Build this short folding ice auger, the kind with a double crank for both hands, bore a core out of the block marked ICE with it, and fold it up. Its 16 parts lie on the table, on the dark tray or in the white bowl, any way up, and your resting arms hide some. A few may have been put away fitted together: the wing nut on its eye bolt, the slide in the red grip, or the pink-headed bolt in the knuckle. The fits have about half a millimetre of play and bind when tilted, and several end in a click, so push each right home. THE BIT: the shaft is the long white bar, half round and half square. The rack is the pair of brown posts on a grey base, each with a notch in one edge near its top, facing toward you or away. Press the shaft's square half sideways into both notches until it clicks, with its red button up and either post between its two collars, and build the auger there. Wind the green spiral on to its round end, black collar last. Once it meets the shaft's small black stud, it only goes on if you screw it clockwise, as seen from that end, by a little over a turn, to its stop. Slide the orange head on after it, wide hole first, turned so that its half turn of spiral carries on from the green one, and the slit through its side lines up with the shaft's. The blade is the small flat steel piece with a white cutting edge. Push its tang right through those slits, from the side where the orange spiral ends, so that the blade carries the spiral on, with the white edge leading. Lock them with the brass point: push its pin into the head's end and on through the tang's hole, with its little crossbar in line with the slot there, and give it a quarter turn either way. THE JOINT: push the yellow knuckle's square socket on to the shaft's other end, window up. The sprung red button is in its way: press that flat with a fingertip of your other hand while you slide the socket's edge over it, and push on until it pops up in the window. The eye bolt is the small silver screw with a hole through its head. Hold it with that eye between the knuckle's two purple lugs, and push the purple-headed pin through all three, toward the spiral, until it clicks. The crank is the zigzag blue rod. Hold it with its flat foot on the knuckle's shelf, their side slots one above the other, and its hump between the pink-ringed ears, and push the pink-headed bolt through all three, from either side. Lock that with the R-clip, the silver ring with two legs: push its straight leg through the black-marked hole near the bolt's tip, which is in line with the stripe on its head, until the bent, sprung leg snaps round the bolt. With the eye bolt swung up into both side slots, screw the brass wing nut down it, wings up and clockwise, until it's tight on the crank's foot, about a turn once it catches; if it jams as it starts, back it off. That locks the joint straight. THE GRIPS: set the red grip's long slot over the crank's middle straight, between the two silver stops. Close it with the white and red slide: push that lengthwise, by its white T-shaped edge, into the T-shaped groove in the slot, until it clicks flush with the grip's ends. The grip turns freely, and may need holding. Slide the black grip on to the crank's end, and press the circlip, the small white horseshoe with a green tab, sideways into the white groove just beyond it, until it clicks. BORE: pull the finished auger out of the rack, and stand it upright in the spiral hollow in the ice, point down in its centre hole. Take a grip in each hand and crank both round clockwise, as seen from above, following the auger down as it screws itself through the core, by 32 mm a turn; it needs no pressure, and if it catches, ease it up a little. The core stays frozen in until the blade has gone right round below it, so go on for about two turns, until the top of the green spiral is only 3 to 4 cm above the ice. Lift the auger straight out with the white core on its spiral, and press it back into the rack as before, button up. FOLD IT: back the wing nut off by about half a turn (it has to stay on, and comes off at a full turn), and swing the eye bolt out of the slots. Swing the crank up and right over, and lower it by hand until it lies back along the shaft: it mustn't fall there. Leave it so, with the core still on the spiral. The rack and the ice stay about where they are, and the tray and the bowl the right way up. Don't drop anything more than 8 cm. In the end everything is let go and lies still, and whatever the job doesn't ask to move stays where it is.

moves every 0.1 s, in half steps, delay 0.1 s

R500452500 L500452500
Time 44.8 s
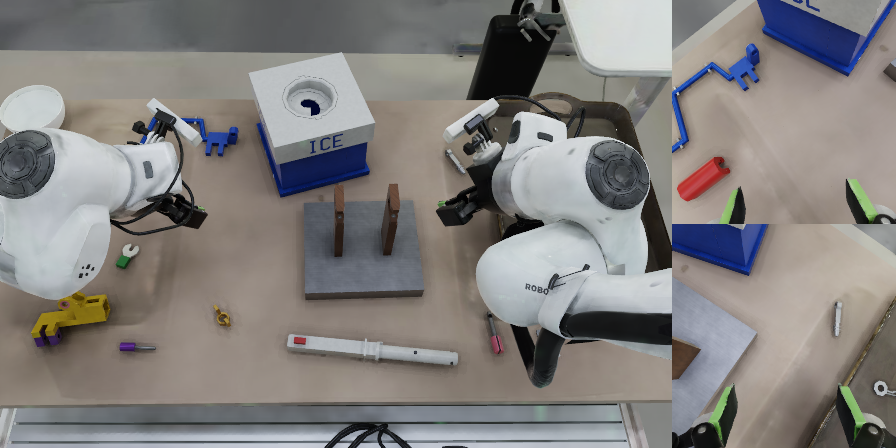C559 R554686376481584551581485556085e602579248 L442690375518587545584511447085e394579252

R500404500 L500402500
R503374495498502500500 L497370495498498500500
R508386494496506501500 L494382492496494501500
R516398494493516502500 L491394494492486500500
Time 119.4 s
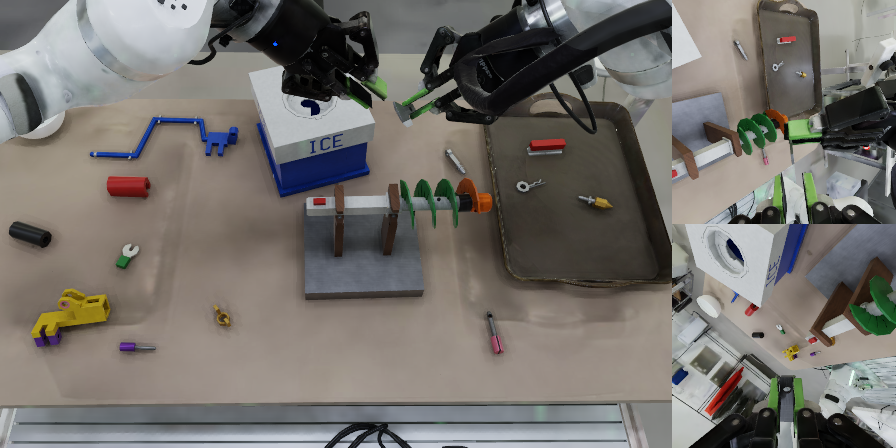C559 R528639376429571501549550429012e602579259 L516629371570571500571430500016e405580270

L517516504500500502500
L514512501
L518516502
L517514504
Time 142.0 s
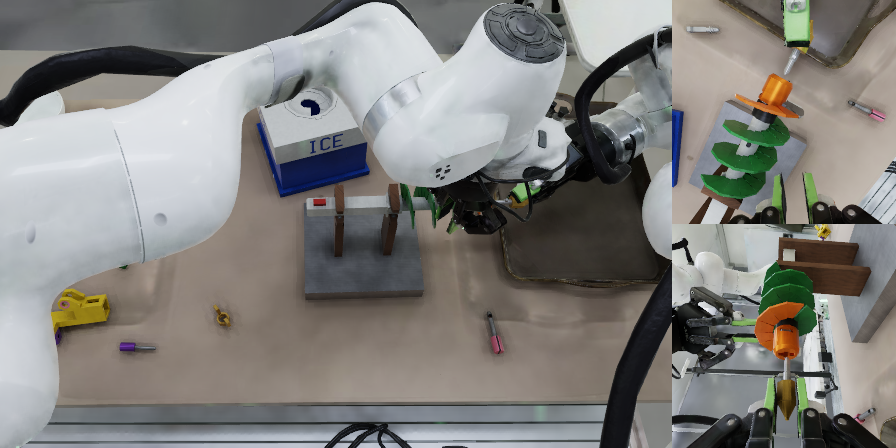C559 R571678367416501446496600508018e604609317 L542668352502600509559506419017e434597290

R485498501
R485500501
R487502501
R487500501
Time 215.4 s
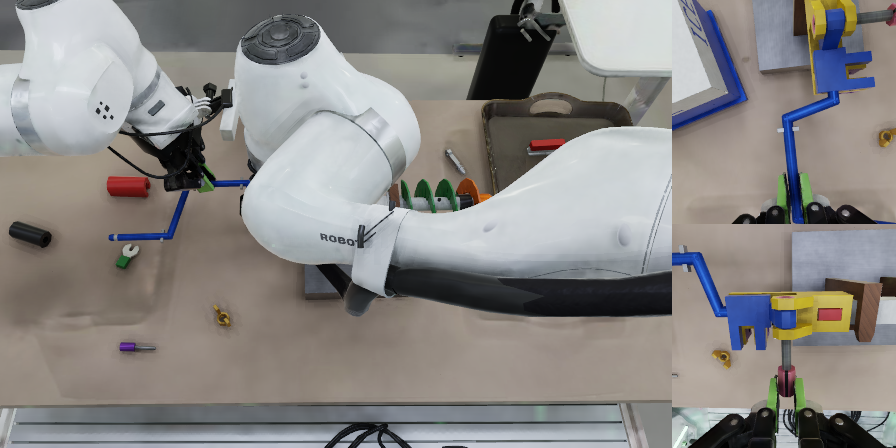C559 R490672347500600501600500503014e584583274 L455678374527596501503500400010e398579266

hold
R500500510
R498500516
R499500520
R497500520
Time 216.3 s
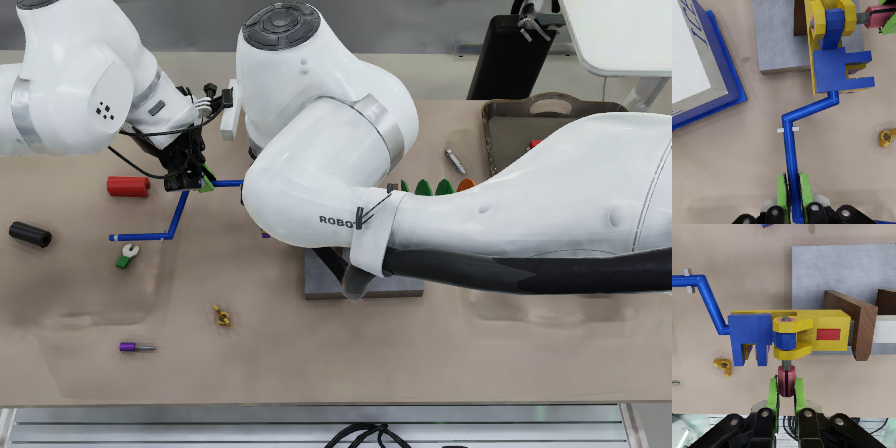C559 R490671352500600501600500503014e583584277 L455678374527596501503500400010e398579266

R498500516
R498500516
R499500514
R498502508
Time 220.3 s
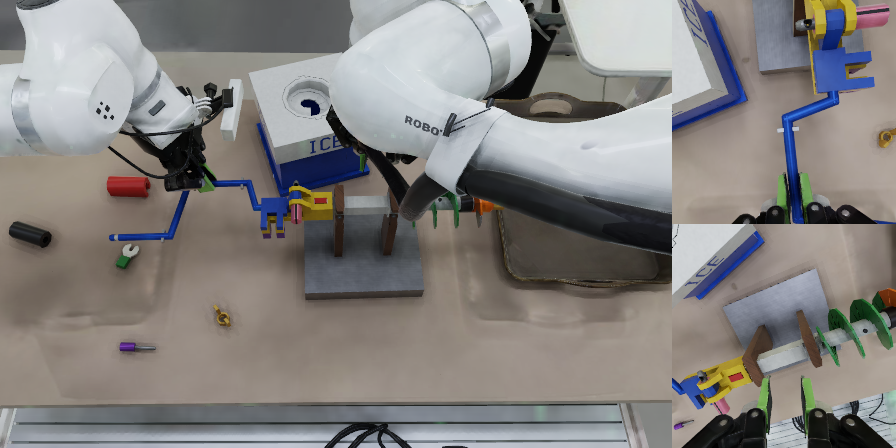C559 R520656367500600500593500464028e590581269 L455678374527596501503500400010e398579266

R600528545502536500506
R599530542502536500500
R597540542500536500500
R595544541500534500500
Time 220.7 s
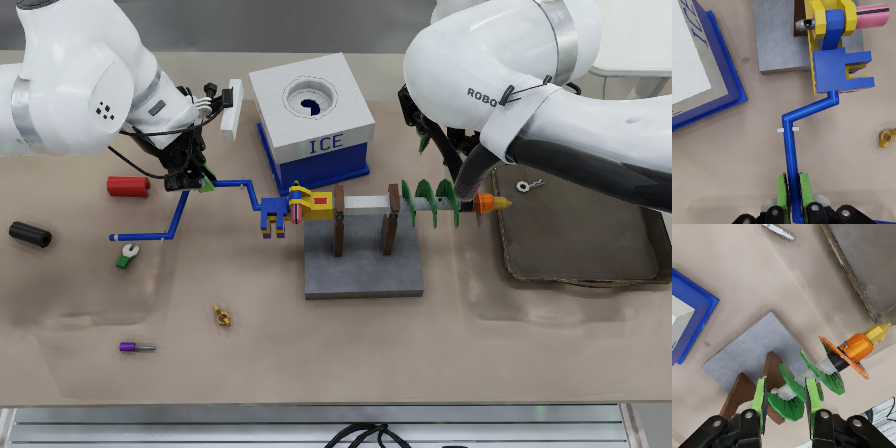C559 R542662376501600500579500439035e593580268 L455678374527596501503500400010e398579266

R591552542502532500500
R591558542502532500500
R589564540500532500500
R587566541500530500500
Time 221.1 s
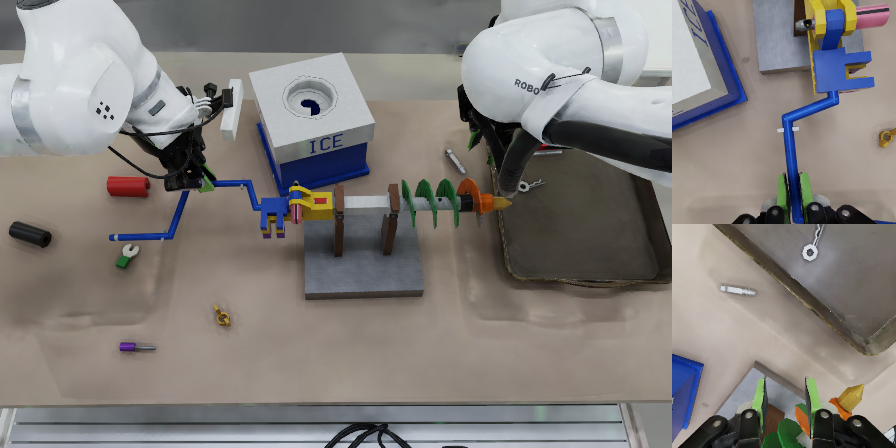C559 R563673385500600500561500421035e596581272 L455678374527596501503500400010e398579266

R583568541500530498500
R583572539500530498500
R579578538500528498500
R577578537502528500500
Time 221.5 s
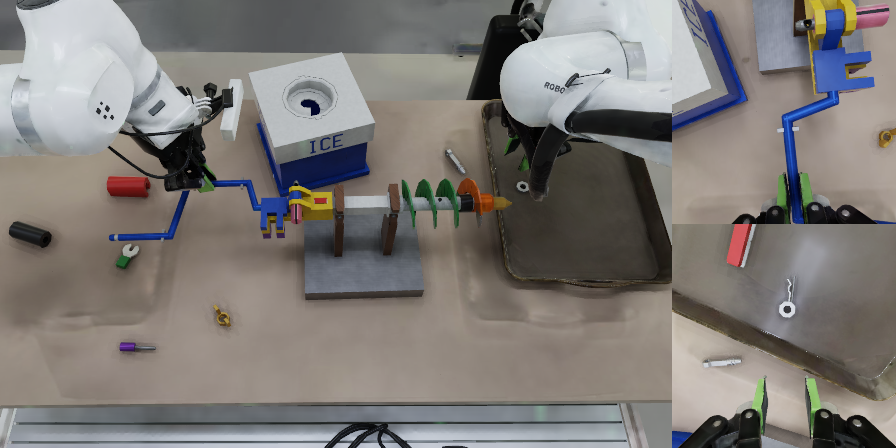C559 R583690393500600499539499408035e599583281 L455678374527596501503500400010e398579266

R542546522502514499500
R510510509
R490490500
hold
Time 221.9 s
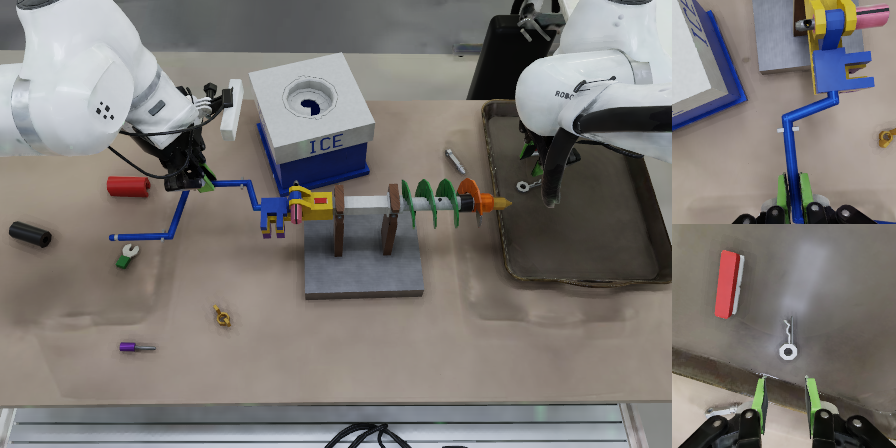C559 R588695396500600501533500406035e601585285 L455678374527596501503500400010e398579266

R504506501
hold
hold
hold
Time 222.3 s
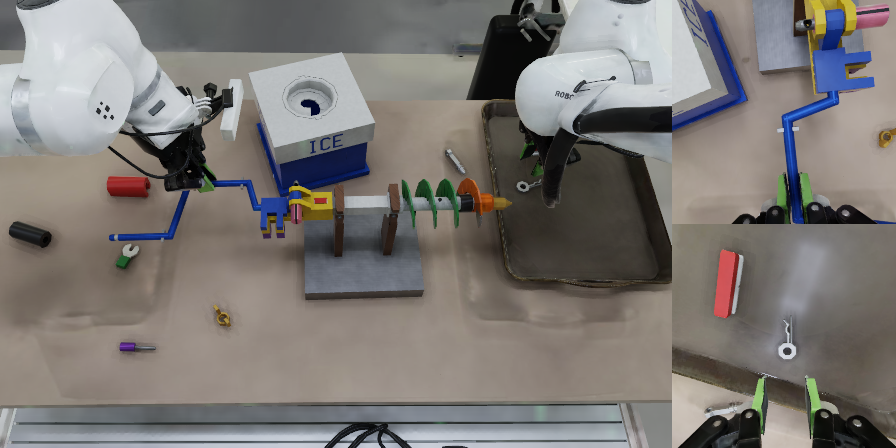C559 R589696396501600500533500406035e601585286 L455678374527596501503500400010e398579266

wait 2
R500526500
R500548500
R502544500
R501530502
R502524499
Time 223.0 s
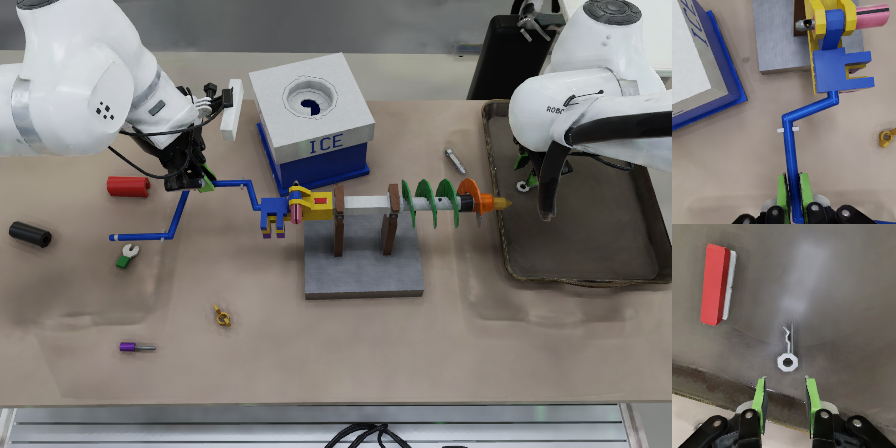C559 R589704396501600500533500406035e601586289 L455678374527596501503500400010e398579266

R500532498
R500524500
R501514502
R500512500
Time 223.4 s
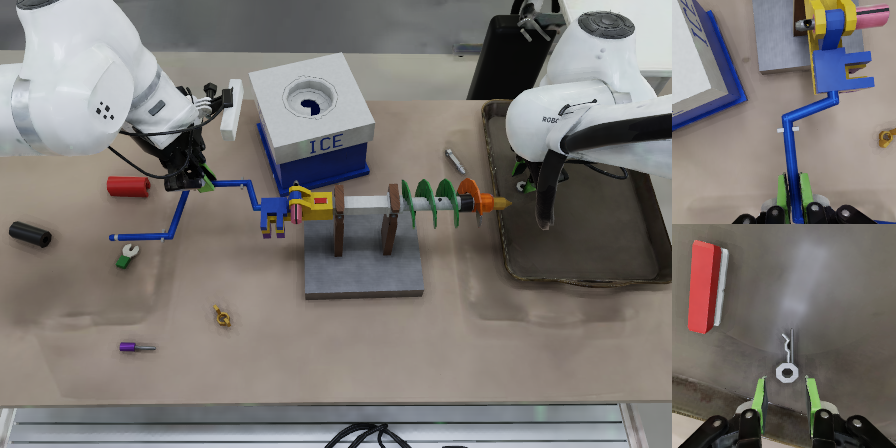C559 R589709396500600500533500406035e601587291 L455678374527596501503500400010e398579266

R500518500
R500516500
R502514500
R502514500
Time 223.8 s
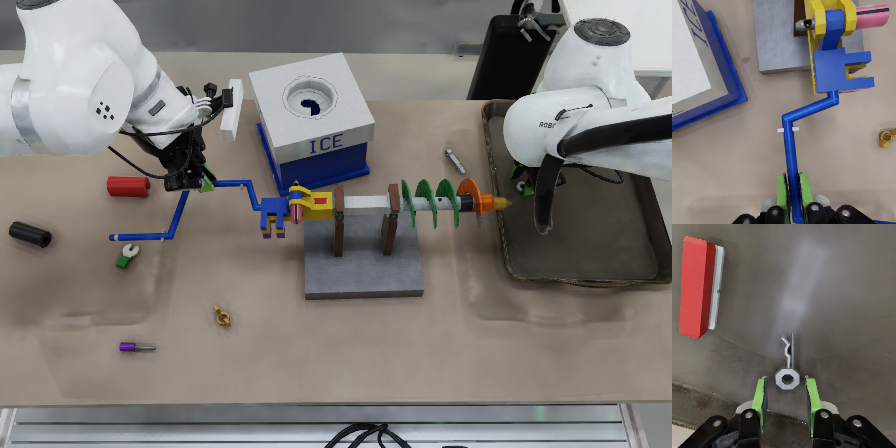C559 R589712396500600500533500406035e601588292 L455678374527596501503500400010e398579266

R500510500
R500504500
hold
hold
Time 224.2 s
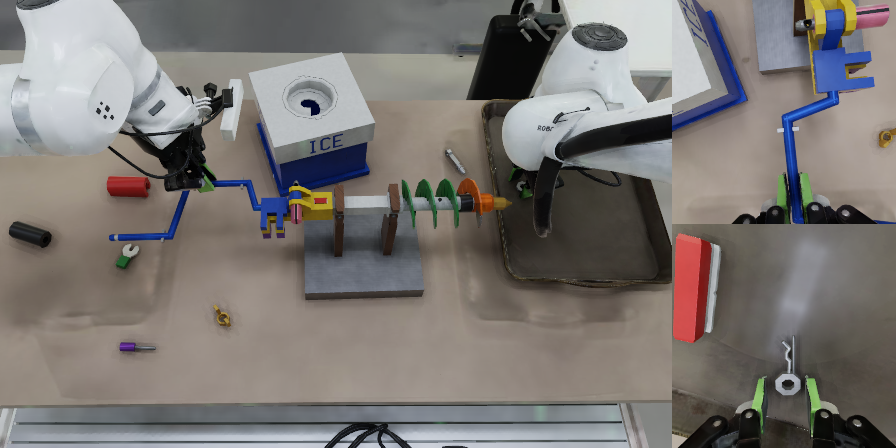C559 R589713396501600500533500406035e601589293 L455678374527596501503500400010e398579266

hold
hold
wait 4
R500502498499500504500
R502502499
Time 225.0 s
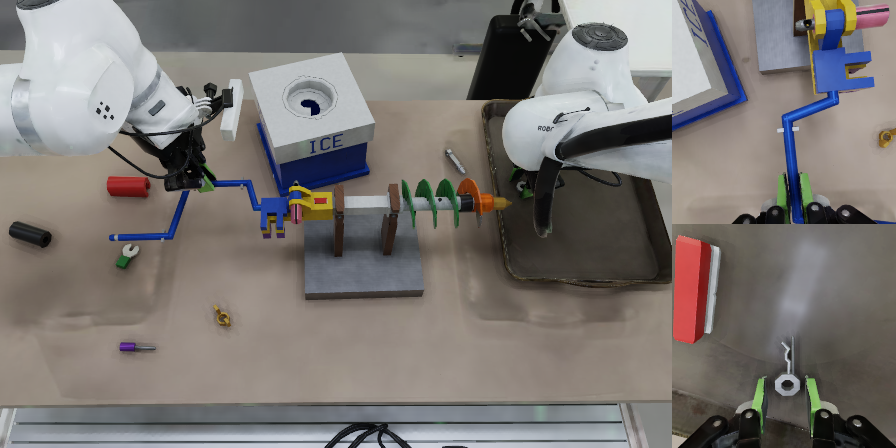C559 R589713396500600500533500405035e601589293 L455678374527596501503500400010e398579266

hold
hold
hold
hold
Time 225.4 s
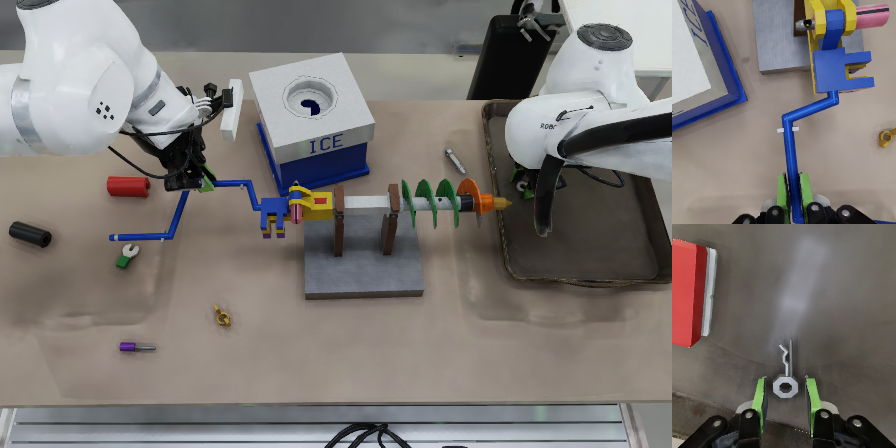C559 R589713396499600500533500406035e602589293 L455678374527596501503500400010e398579266

hold
R498500500500500502465
R500500500500500500465
R500500500500500500468
R500500500500500500478
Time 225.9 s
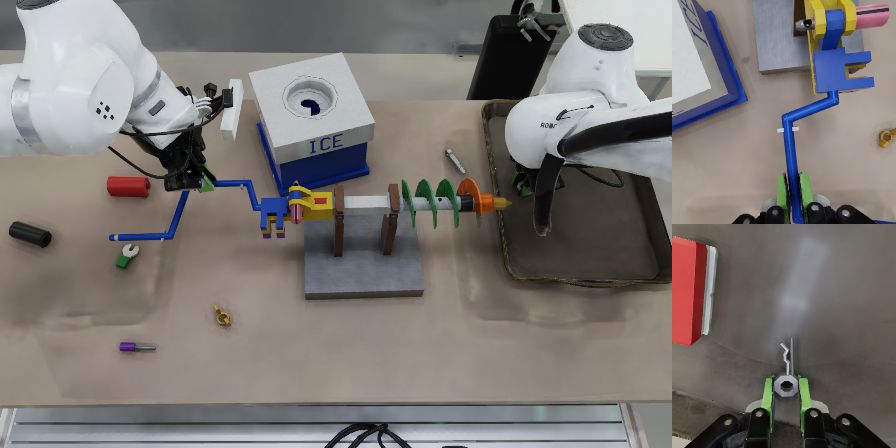C559 R589713396499600500533500406021e602588293 L455678374527596501503500400010e398579266

R500500500500500500479
R500500500500500500479
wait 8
R500478500
R500454500
R500440498
R499444496
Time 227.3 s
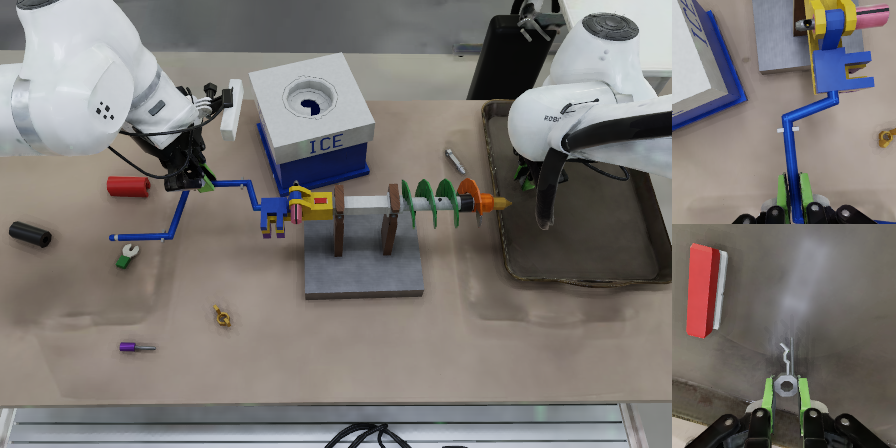C559 R589707396499600500533501406021e601587291 L455678374527596501503500400010e398579266

R500474498
R500492500
hold
hold
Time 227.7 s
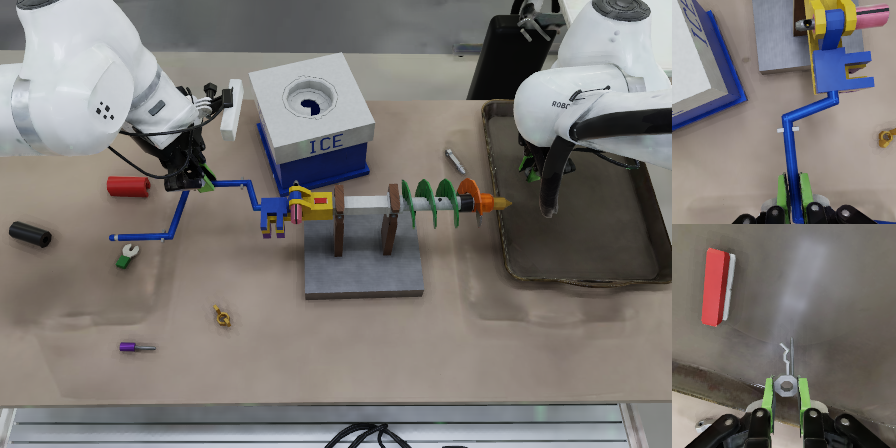C559 R589702396499600500533500406021e601586287 L455678374527596501503500400010e398579266

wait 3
R475472508508474500490
R451444517519448498490
R437428516524442495490
R444438509522444493490
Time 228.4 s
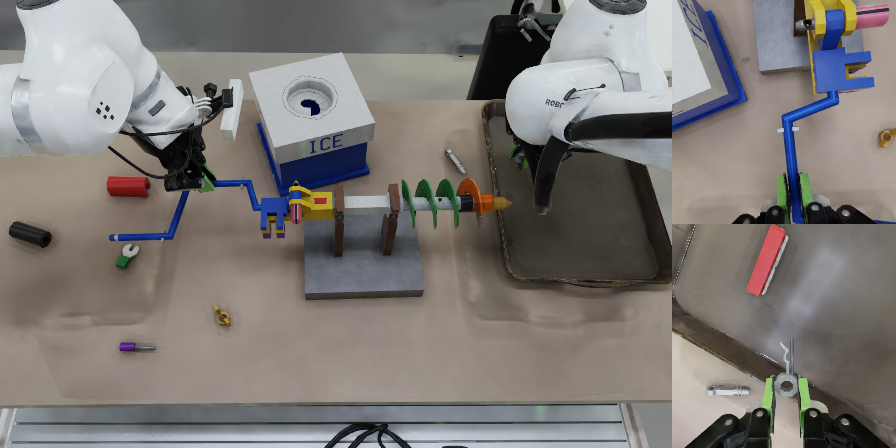C559 R580692399499599511561510421021e599584283 L455678374527596501503500400010e398579266

R450448513523444491490
R448446512523442489490
R447446506522444485490
R450448504523444483490
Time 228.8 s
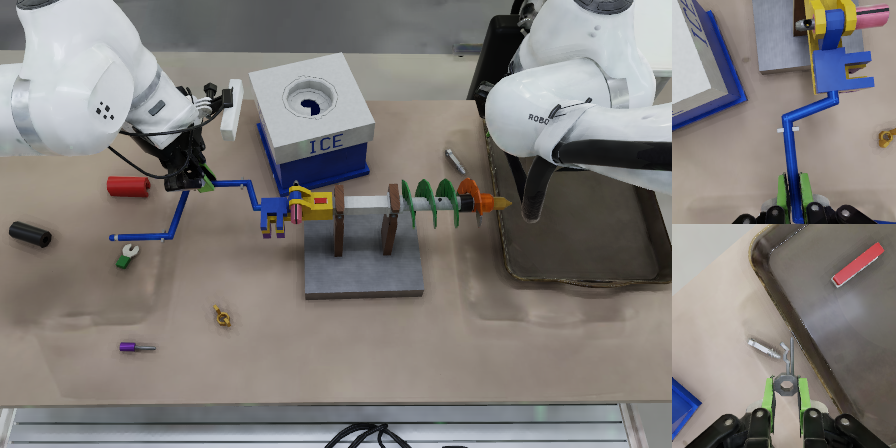C559 R570682402498597525586514452021e597582276 L455678374527596501503500400010e398579266

R449454506523444481490
R450454504523446481490
R451456500522448477490
R451456500523448475490
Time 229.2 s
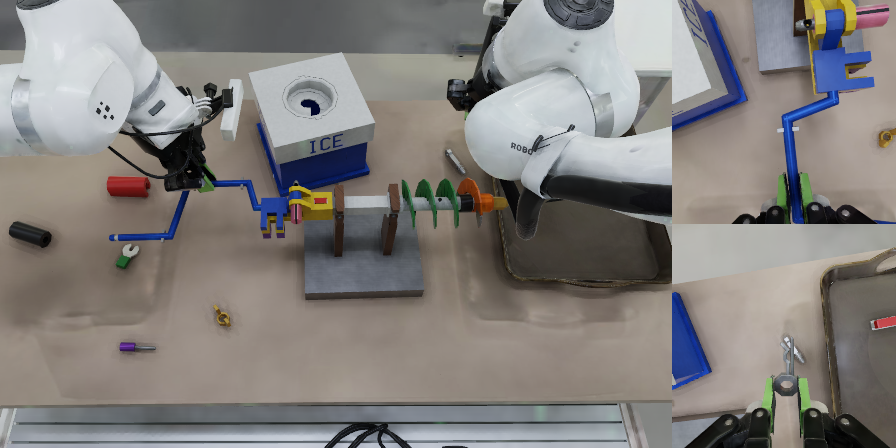C559 R557670404498591542600502499021e596580269 L455678374527596501503500400010e398579266

R451460498523448473490
R451462497523450473490
R452464493524452469490
R452466493524452467490
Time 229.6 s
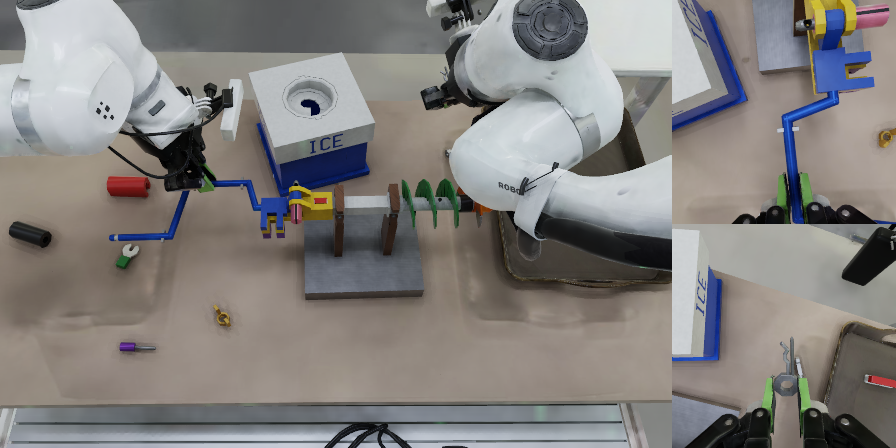C559 R547662403498583555593481532021e595580264 L455678374527596501503500400010e398579266

R453470491523454464490
R455470491523456462490
R453470489524458461490
R454474487524458461490
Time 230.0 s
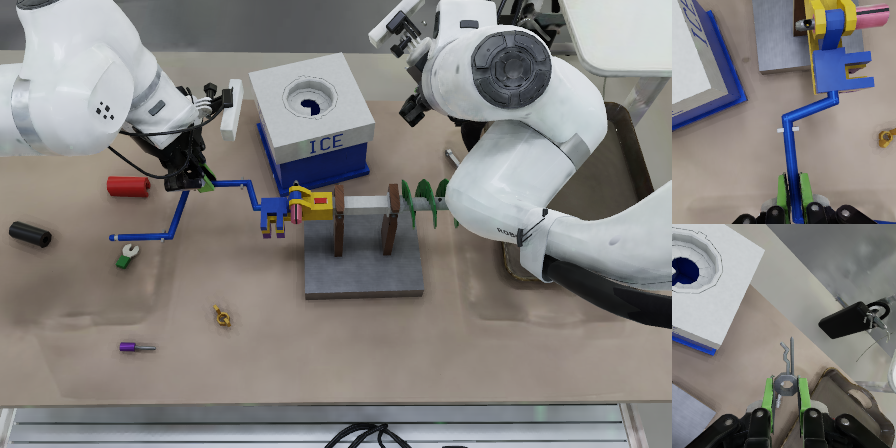C559 R535654401497572569563447557021e594579261 L455678374527596501503500400010e398579266

R456478485522460458490
R457478483523462456490
R457478481523466454490
R457480481526466453490
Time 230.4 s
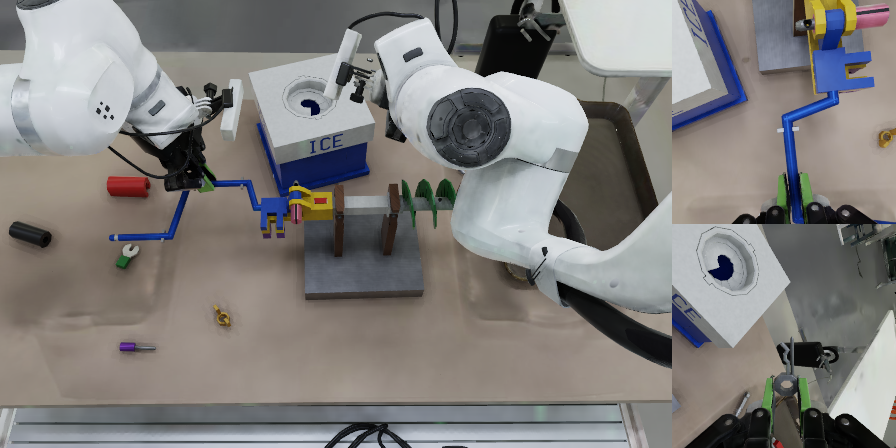C559 R525649398497560580522423559021e592579258 L455678374527596501503500400010e398579266

R457484481524468450490
R458486479524470450490
R459486476524474450490
R458490471525474448490
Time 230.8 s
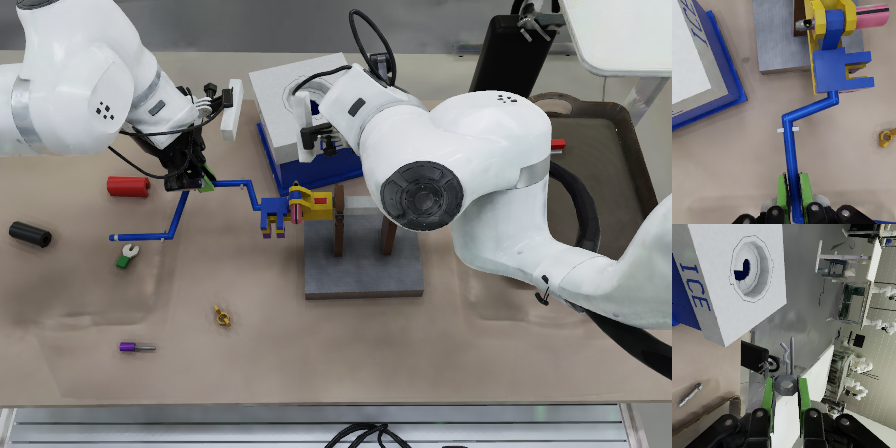C559 R517647394497548588483413547021e590580256 L455678374527596501503500400010e398579266

R460494470523476446490
R458494469523478448490
R458496467523482446490
R459500465524484444490
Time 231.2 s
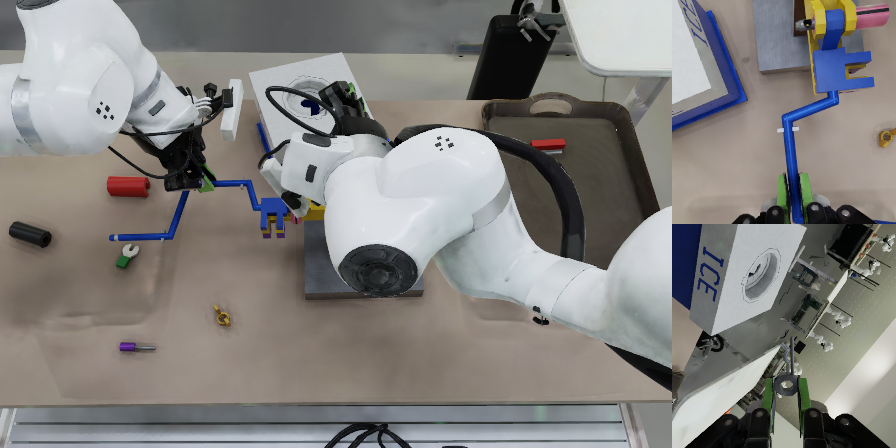C559 R507645386497532595437426523021e588580255 L455678374527596501503500400010e398579266

R459504463524486444490
R459504463524486444490
R460508462524490444490
R460510460524492442490
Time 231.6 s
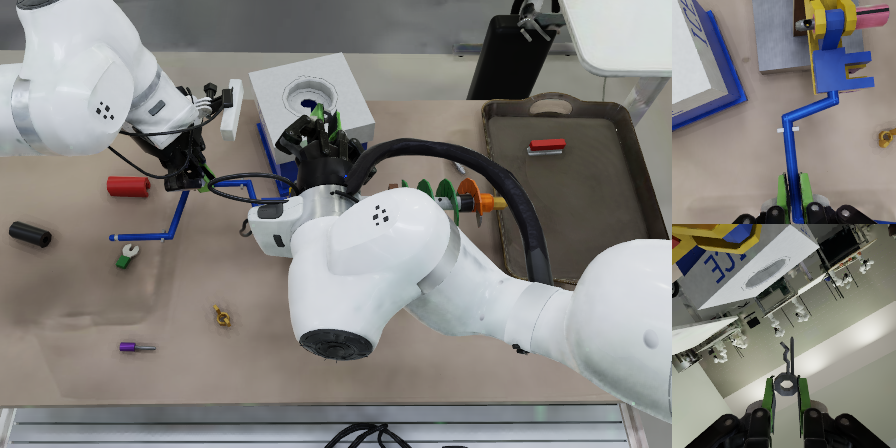C559 R498646378497516599409458504021e586580257 L455678374527596501503500400010e398579266

R461512458522496442490
R461512456522496442490
R471522468518498459490
R484530480511500478490
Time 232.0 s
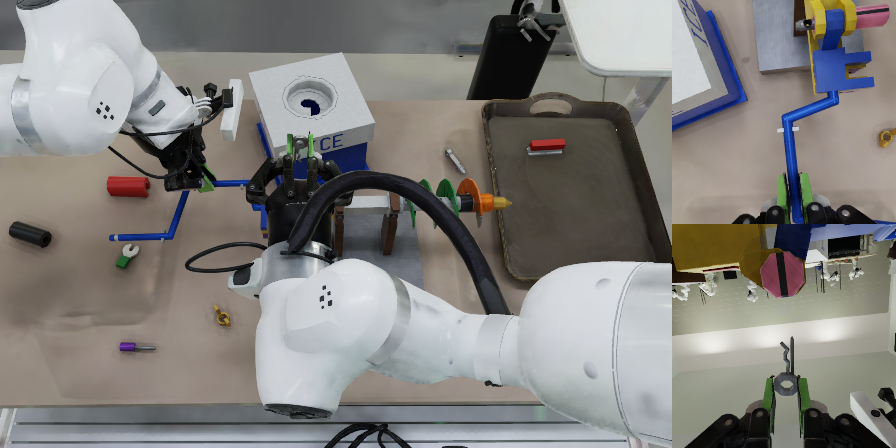C559 R491649369498501600400496498021e583582264 L455678374527596501503500400010e398579266

R495538495504500491490
R497536497
R499522498
R500506500
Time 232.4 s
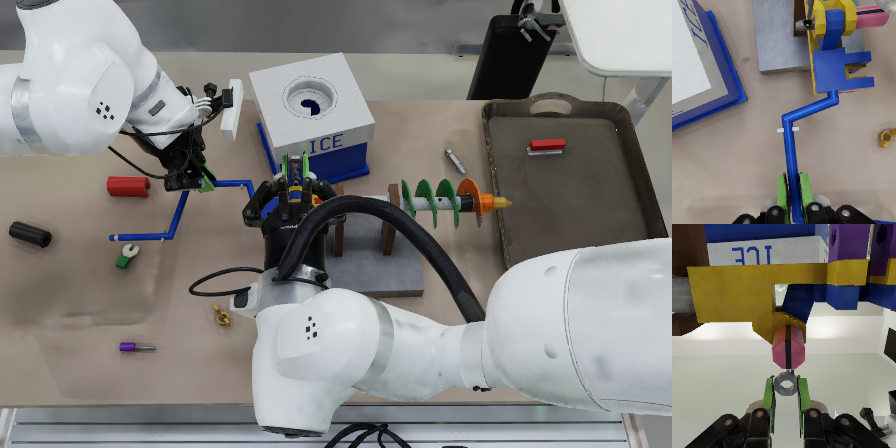C559 R490656369498500600400501498021e581583271 L455678374527596501503500400010e398579266

R498494500
R498496500
hold
hold
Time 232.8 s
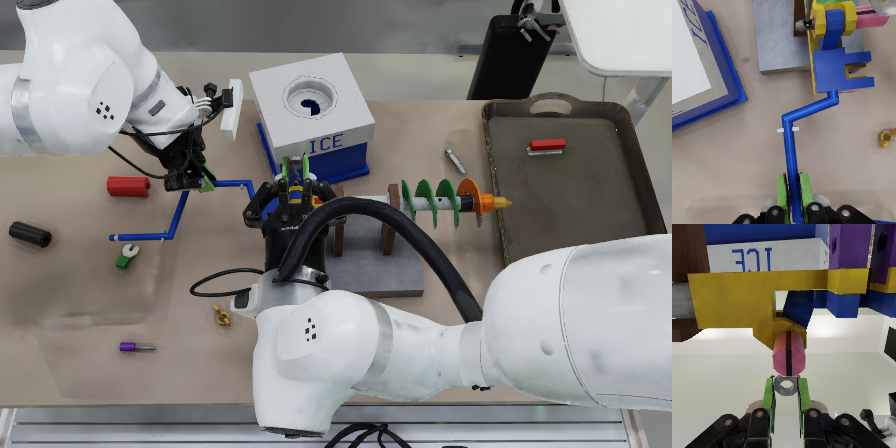C559 R490656369498500600400501498021e581583272 L455678374527596501503500400010e398579266

R500502498502498499490
R503504497
R505506497
R502504499
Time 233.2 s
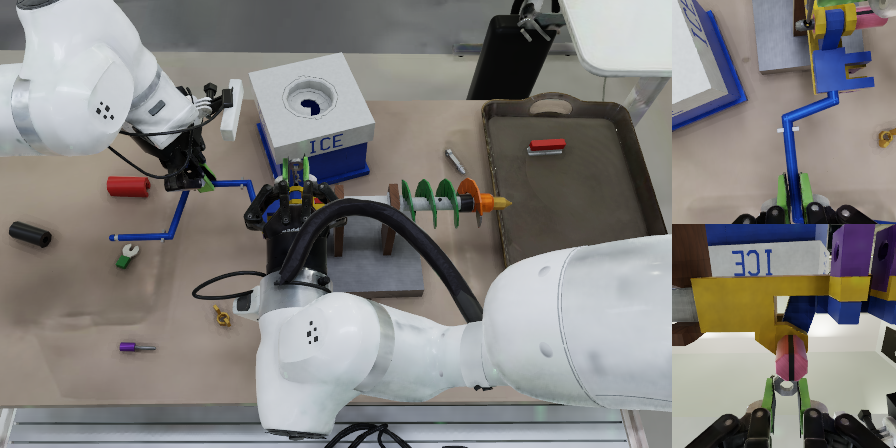C559 R490657369497499600400501497021e581583272 L455678374527596501503500400010e398579266

hold
hold
hold
hold
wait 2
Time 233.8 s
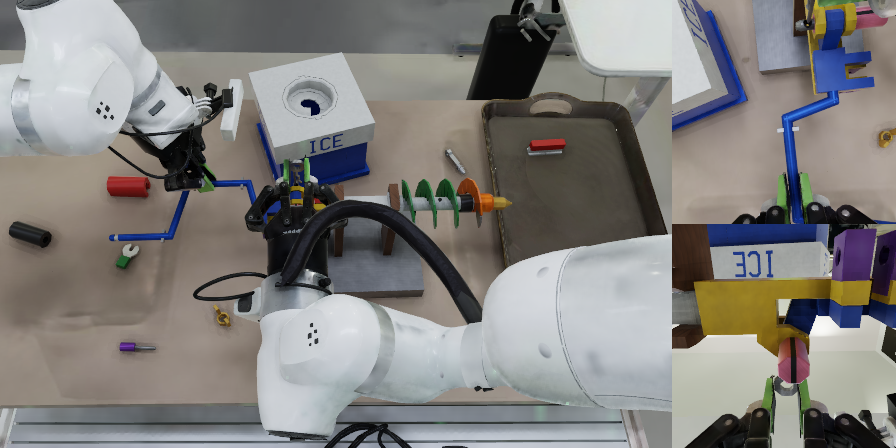C559 R491657369497499600400501497021e581583273 L455678374527596501503500400010e398579266

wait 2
R500502500
R500506500502500500490
R500506500
R502508500
R502504500
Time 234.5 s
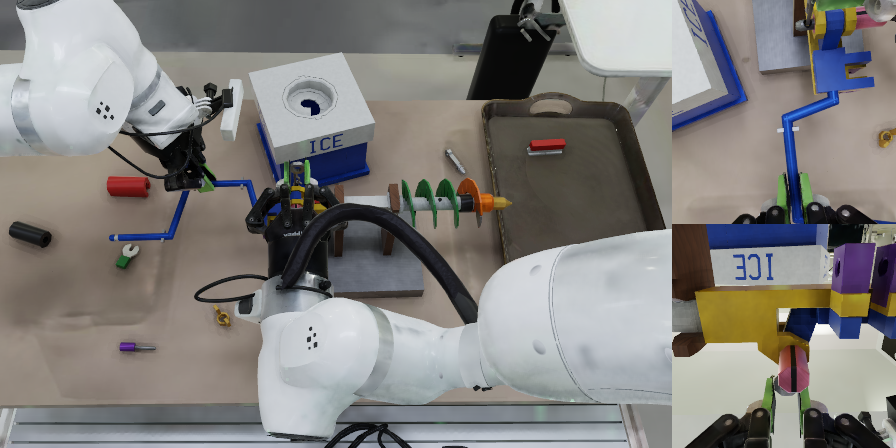C559 R491659369497498600400501497021e580584274 L455678374527596501503500400010e398579266

R500504500
R500506500
R500506500
hold
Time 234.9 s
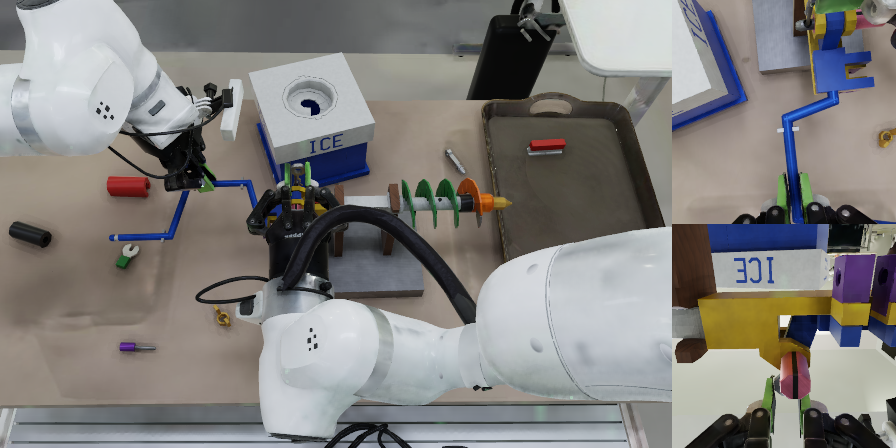C559 R491660369497498600400501497021e580584275 L455678374527596501503500400010e398579266

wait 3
R500504500
R500508500
R500512500
R500512502
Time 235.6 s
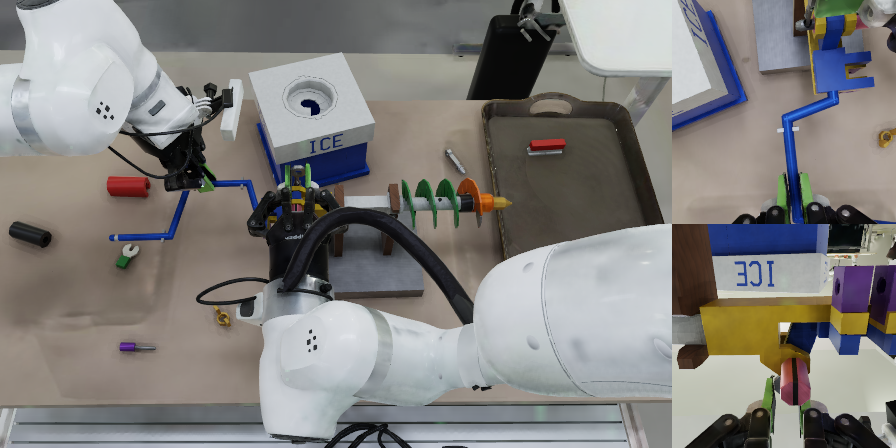C559 R491661369497498600400501497021e580585276 L455678374527596501503500400010e398579266

R500514500
R500514500
R500508500
hold
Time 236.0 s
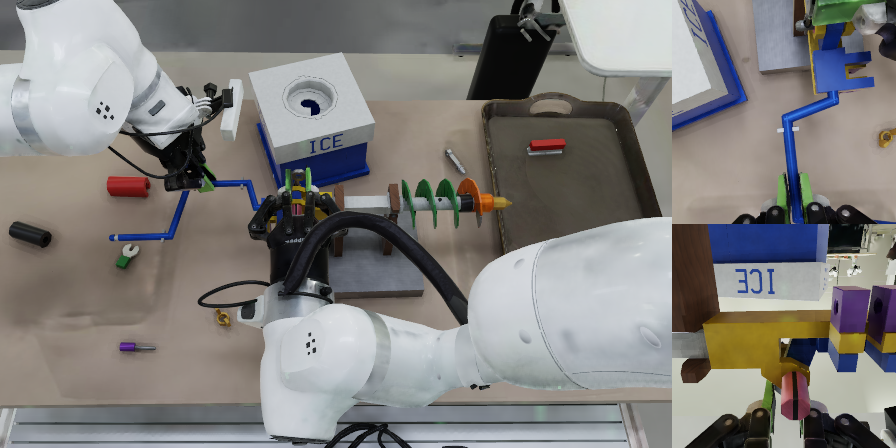C559 R491663369497498600400501497021e579585278 L455678374527596501503500400010e398579266

hold
hold
R498500500502500500514 L500500498500500500514
R498500500500500500506 L500500498500500500507
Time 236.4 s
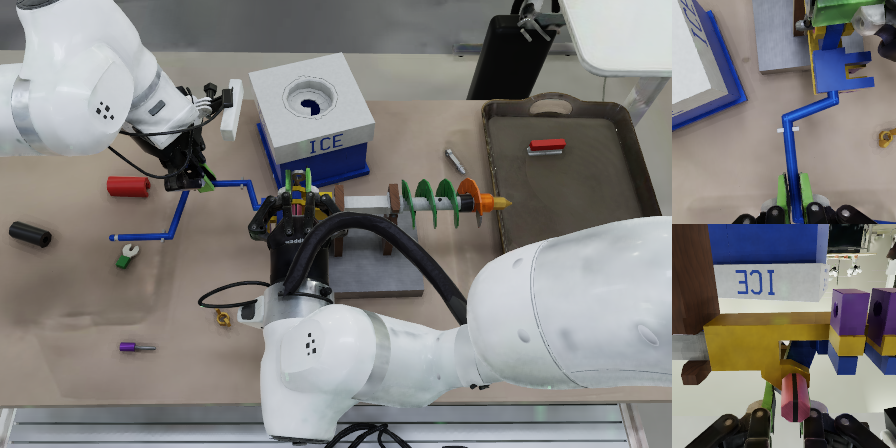C559 R491663369497497600400501497021e579585278 L455678374527596501503500400010e398579266

R498500500498500500512 L500500498500502500513
R498498501498500500505
R500498500500500500505
hold
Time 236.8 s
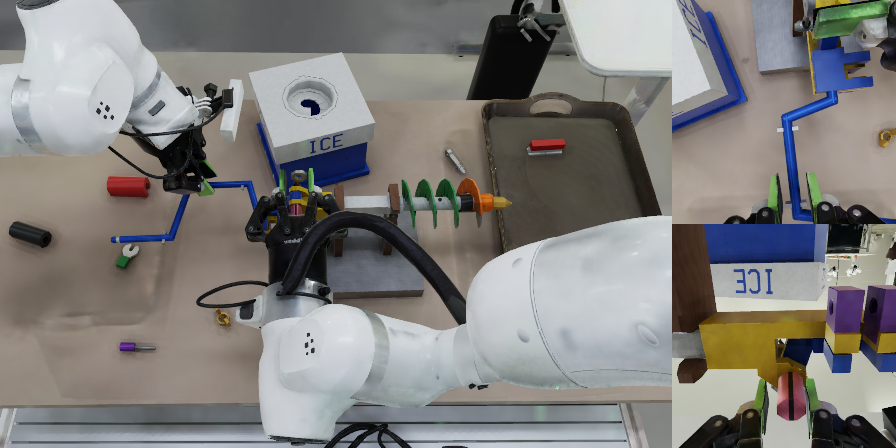C559 R490663369497498600400501497033e579585278 L455678374527596501503500400023e398579266

hold
hold
hold
R499498469 L494472501
R500496438 L486444499
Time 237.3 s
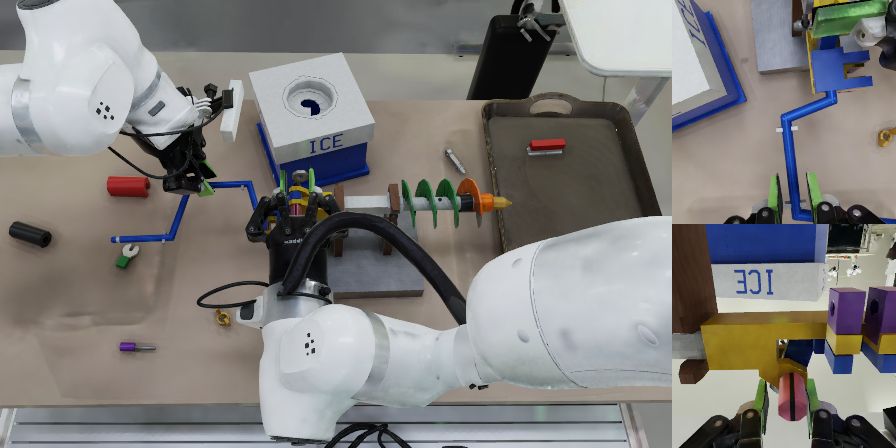C559 R490663368497498600400501497033e579585277 L455678374527596501502501400023e398579265

R507488421500500502500 L469428482
R513484431497502505500 L461436466498500501500
R531472483483502527500 L451460439495500503500
R544456521471502544500 L443474420493502504500
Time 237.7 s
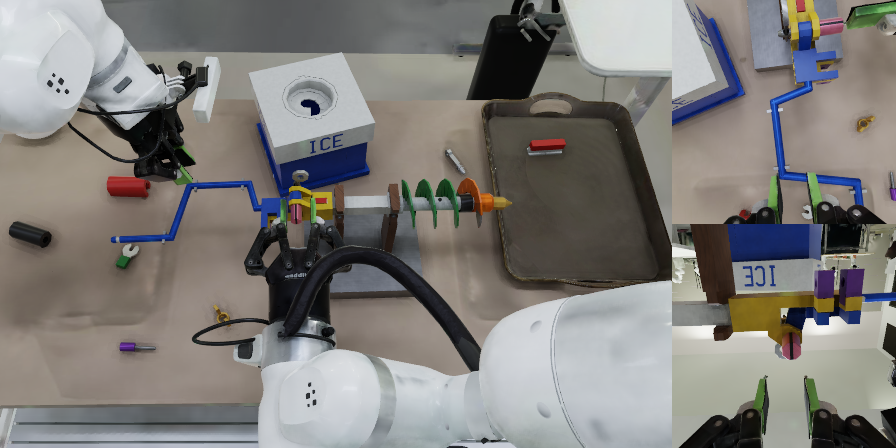C559 R493661355498502600400491498033e582582261 L448663367527596499502499400023e392579255

R556446542465502551500 L437498411495502505500
R553458535465506551500 L439514413495502505500
R553476535465510549500 L442542416495502505500
R551474537467512552500 L445554423495502503500
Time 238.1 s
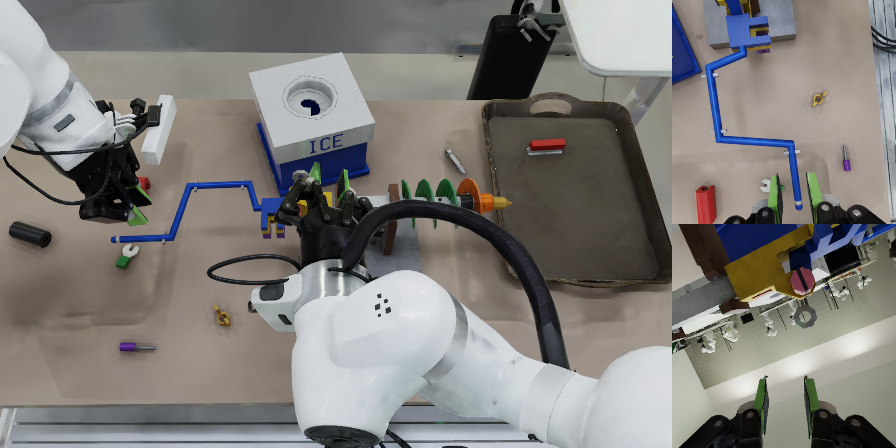C559 R504651364497526596411455510033e590581241 L435666348523597494500494400023e386581239

R549478535467516550495 L449566430495500503500
R552484533466518547495 L453572437497500503500
R550494533466522547495 L458580443497502503500
R549494535466524545500 L460584445
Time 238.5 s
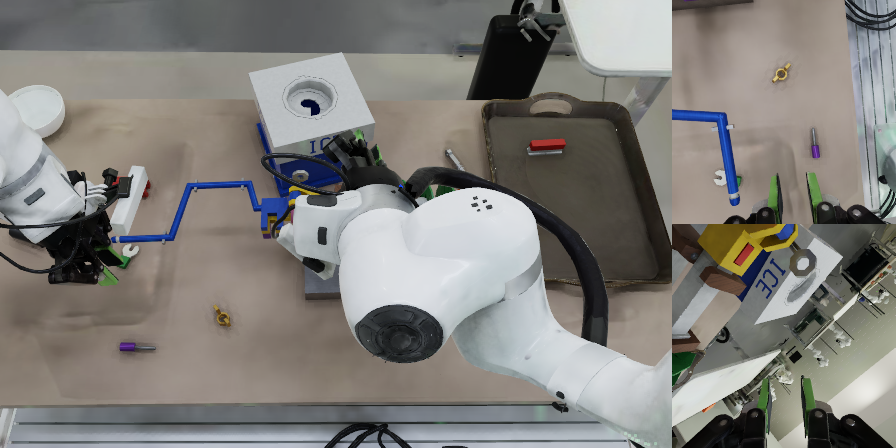C559 R514648371497545589434432532027e595581239 L426679335521597490500490401023e382584230

R548506532465526543500 L461588449498502501500
R545510534465528543500 L464590452497502503500
R547518536468532540500 L481552477
R545522534466534537500 L494512499
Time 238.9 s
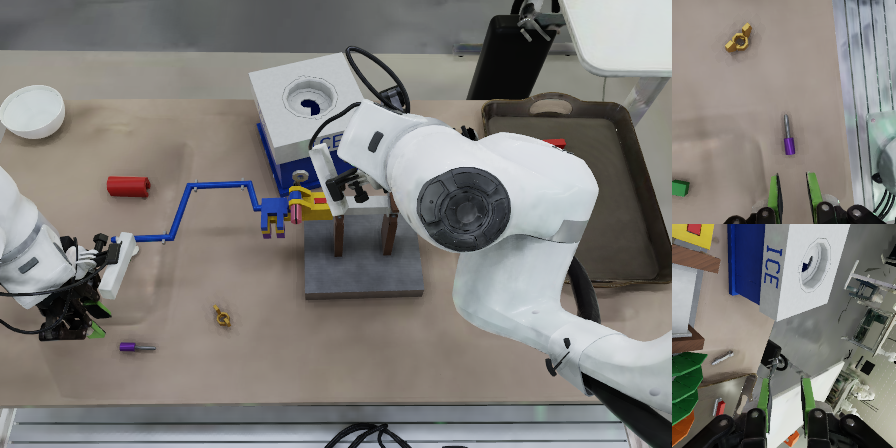C559 R527650379497567574474428564027e599580244 L419698323519597487499487401023e381586225

R545530534467536535500 L501492506
R545532536467536535500
R547542536468540531500
R546548538466542529500
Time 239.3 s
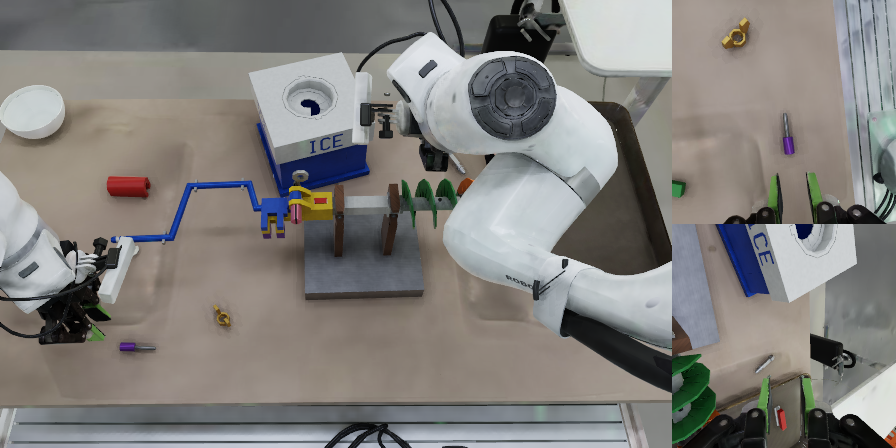C559 R537657386497581559508442581027e599579252 L419697324519597488499488401023e381586225

R544554537467544525500
R544558537467546525500
R546566538468548521500
R546570540467548517500
